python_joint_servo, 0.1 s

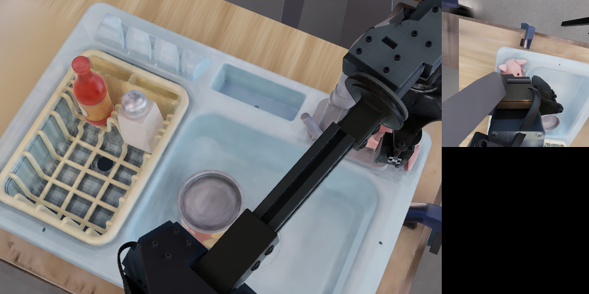R joints -16 39 -50 -1 102 60, 422 -124 110, -4 -2 -100, -97 -23 4, 51. Camera 97 -110 708, 36 18 -92, 45 -89 0
arm.servo_j([-0.279, 0.679, -0.877, -0.021, 1.784, 1.050])
arm.gripper.move(0.051)

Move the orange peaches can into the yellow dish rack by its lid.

arm.servo_j([-0.305, 0.524, -0.673, -0.010, 1.719, 0.878])
arm.gripper.move(0.046)
